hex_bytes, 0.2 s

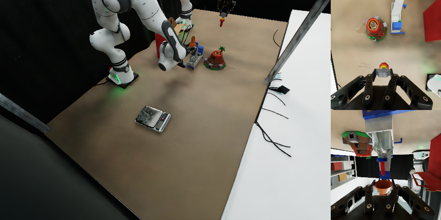R 180 571 1054, 67 0 74, -74 -1 67, 57. L 452 473 1322, 0 100 0, -84 0 54, 49. Camera 771, -5 80 60, 100 6 0

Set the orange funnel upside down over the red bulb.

81D80384F800800800D0A800800800800800800E7E
